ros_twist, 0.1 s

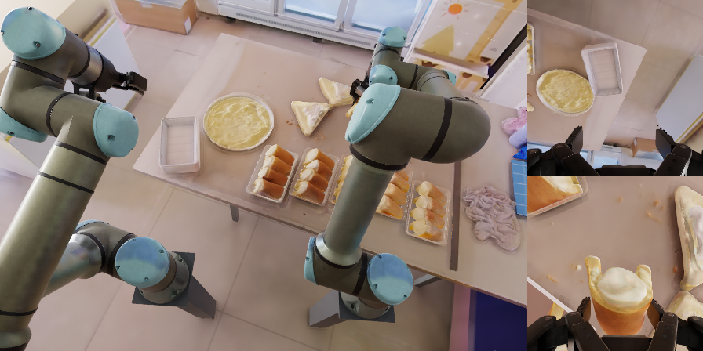R 635 -329 94, -1 0 -100, 64 77 0, 72. L 365 374 422, 48 1 -88, -2 100 0, 88. Camera -173 1 1012, 48 2 -88, 7 -100 1

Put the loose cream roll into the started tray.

right_twist: {linear: {x: -0.004, y: 0.000, z: -0.028}, angular: {x: 0.00, y: 0.00, z: 0.00}}
right_gripper: {position: 0.072}
left_twist: {linear: {x: 0.000, y: 0.000, z: 0.000}, angular: {x: 0.00, y: 0.00, z: 0.00}}
left_gripper: {position: 0.088}
